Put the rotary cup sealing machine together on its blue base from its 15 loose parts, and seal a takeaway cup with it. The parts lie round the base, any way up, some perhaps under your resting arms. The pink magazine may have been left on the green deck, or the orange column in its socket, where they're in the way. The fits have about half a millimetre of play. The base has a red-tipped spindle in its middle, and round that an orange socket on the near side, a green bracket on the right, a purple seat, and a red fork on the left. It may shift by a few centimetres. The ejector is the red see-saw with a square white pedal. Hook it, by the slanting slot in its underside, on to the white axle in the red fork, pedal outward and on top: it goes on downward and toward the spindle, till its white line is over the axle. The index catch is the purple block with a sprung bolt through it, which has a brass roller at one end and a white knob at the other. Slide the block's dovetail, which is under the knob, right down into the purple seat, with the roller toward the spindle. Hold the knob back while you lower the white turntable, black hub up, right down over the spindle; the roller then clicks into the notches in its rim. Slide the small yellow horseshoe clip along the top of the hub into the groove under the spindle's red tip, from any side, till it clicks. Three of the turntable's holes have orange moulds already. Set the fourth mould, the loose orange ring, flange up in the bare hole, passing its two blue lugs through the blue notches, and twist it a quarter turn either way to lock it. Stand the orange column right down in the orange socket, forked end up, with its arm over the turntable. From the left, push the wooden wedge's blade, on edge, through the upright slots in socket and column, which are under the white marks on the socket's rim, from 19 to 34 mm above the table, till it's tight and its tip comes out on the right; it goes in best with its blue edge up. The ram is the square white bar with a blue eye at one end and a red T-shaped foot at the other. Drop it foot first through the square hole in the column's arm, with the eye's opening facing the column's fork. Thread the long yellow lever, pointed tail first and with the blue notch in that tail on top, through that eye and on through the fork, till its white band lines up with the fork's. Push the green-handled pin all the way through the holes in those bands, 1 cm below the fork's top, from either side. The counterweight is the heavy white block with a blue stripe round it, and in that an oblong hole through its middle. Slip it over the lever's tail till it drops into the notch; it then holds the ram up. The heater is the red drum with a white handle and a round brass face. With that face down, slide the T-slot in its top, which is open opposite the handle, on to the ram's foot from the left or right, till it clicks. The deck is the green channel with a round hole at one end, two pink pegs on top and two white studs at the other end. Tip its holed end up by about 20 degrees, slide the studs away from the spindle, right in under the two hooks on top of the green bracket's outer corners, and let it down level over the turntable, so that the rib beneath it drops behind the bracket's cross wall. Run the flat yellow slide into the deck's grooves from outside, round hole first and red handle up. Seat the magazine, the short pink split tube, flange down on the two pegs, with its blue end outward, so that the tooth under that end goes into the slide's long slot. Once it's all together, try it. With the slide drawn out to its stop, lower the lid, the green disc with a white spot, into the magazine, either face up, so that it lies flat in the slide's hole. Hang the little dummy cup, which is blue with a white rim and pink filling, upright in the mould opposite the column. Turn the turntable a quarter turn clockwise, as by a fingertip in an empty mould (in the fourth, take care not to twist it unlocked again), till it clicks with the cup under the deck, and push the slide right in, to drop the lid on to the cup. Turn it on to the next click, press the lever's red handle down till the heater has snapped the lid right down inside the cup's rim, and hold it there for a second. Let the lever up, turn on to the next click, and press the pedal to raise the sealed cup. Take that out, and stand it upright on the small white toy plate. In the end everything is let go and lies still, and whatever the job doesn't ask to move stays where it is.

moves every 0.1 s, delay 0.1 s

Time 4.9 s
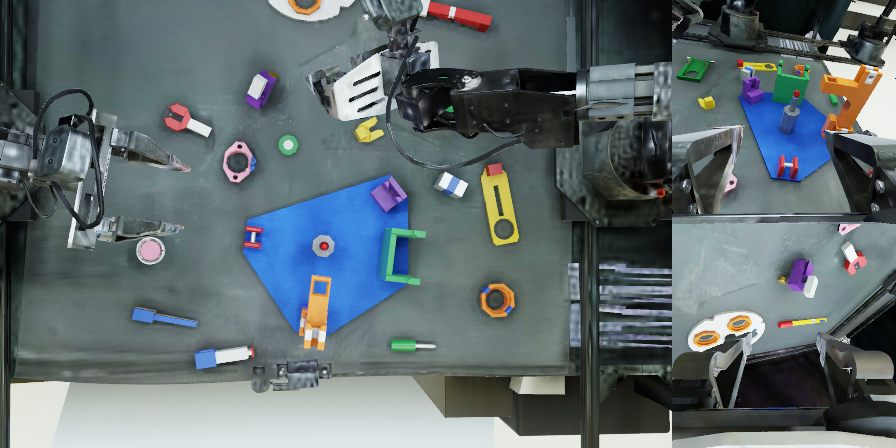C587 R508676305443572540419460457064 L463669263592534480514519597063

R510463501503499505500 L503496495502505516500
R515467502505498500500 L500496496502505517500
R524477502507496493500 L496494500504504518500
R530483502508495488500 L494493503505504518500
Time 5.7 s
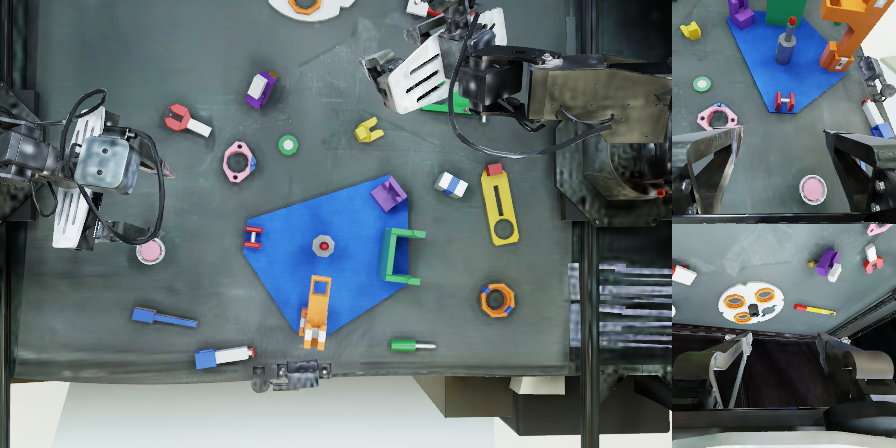C587 R526661307452576544419483443064 L455670263560576477516517597063

R533496486501488483500 L479482517507500517500
R533496484500487483500 L477480519507499517500
R532495483499486484500 L474478522507497518500
R531495482498485485500 L472476523507497518500
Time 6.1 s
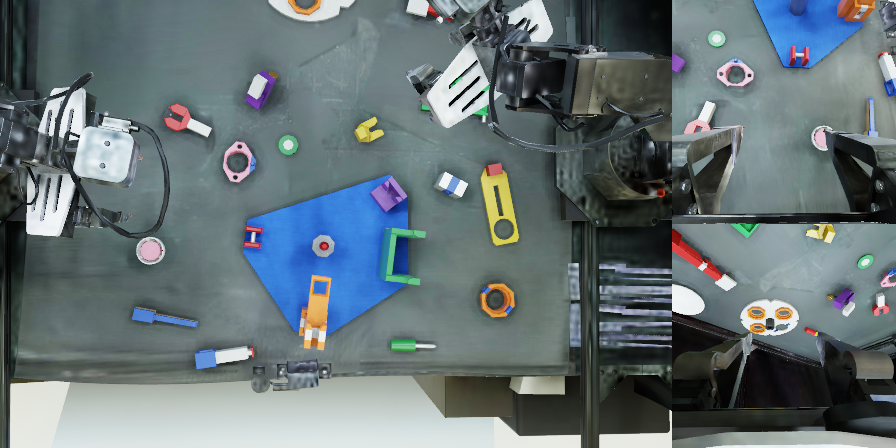C587 R537660304462584539426498433064 L447667268542589483513512598063

R527495481497485487500 L470474523506496517500
R525495481496485487500 L470473522506495516500
R517496485497489491500 L479478516505496511500
R515495485497489493500 L479478515504496510500
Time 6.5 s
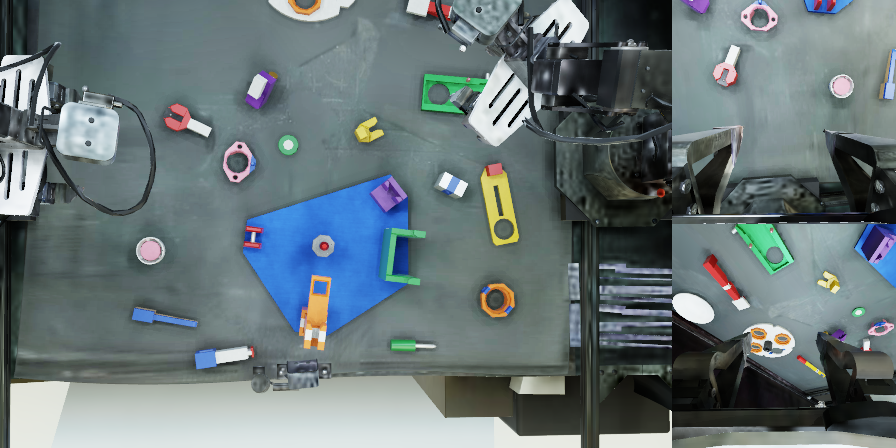C587 R549659298473591530440509420064 L435660276519598493507506600063

R515494484497487493500 L475476517505495511500
R513494485497488494500 L478476516504495510500
R516494483496487493500 L489483510502496505500
R519493481495484492500 L498489504
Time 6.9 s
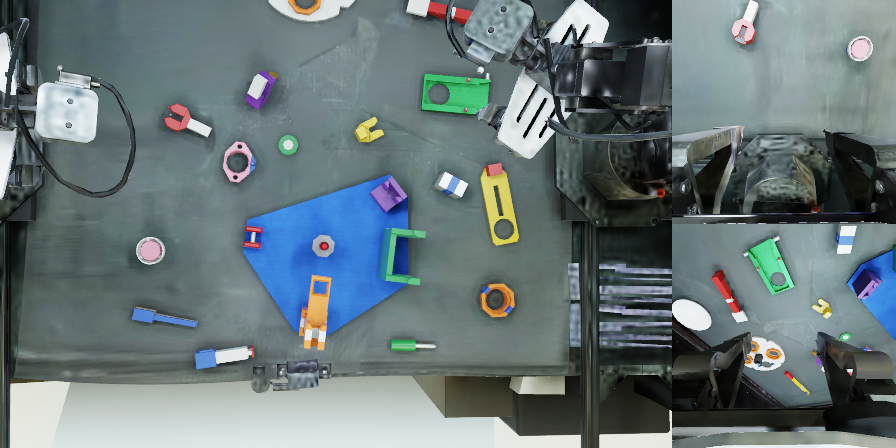C587 R554659294477594524451510413064 L428655280506600498503502600063

R522493479494481491500 L502493502
R522492479494481491500 L503493501
R513494485495488495500 L503493501
R511493486495489496500 L503493501
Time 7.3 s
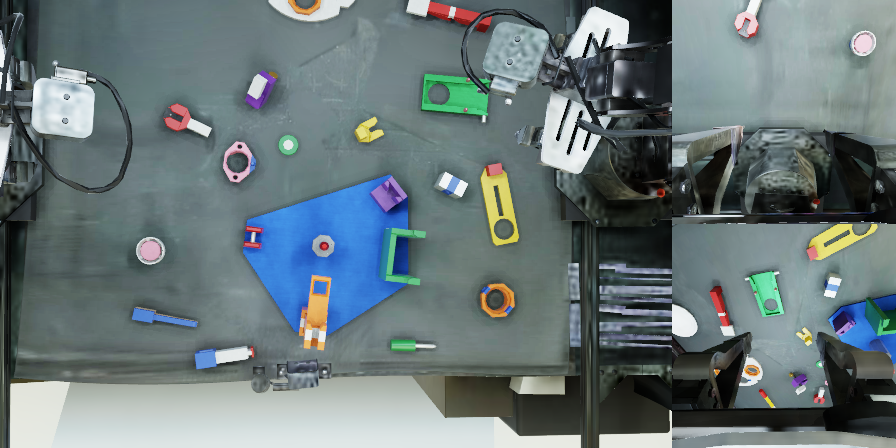C587 R563657288484598514470509405064 L427655280505600498502502600063

R511493486496488496500 L503494501
R511493486496488496500 L503494502
R505494490497491498500 L503496501
R504495491497492498500 L502495501
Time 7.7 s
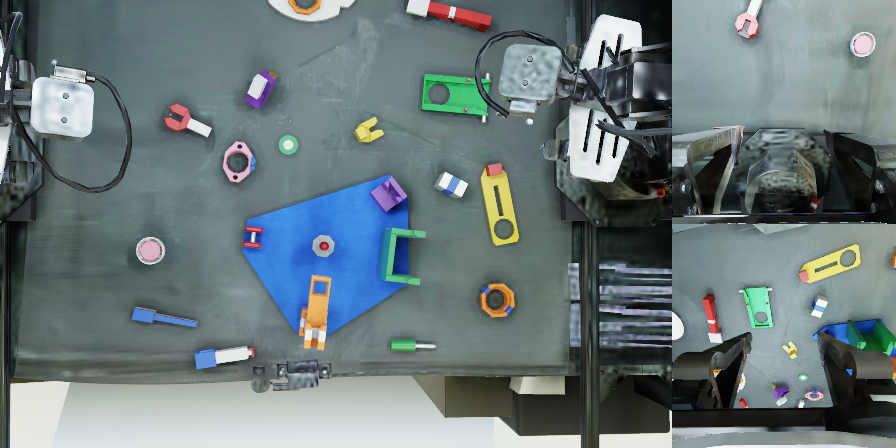C587 R568656285488599508483506402064 L427654280505600498502502600063

R503495491497492499500 L502496501
R503494491497493499500 L502496501
R503494492497493499500 L502496501
R503495492497493499500 L503496501
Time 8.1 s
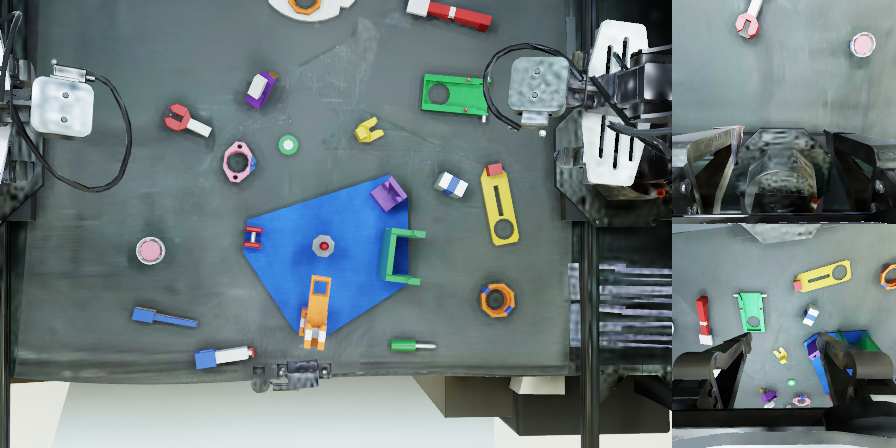C587 R571656283490599505490504401064 L427654280506600498502502600063

R502495492497494499500 L503496501
R501495493498494499500 L502496501
R500496495498496499500 L502496501
R497496496499497500500 L503496501
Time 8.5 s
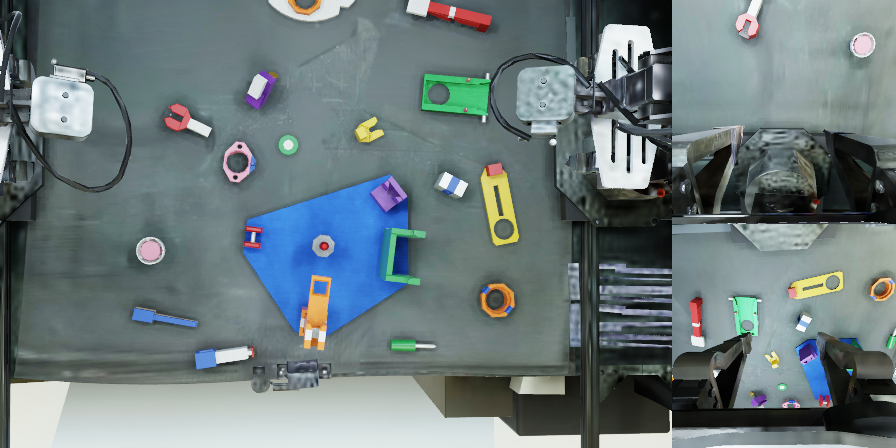C587 R573655281492600502496501400064 L427654280506600498502502600063

R496496496 L502497501
R496496497 L502496501
R496497497 L502496501
R496497497 L502496501
R495496497 L502496501
R495497497 L502496501
R495497497 L502497501
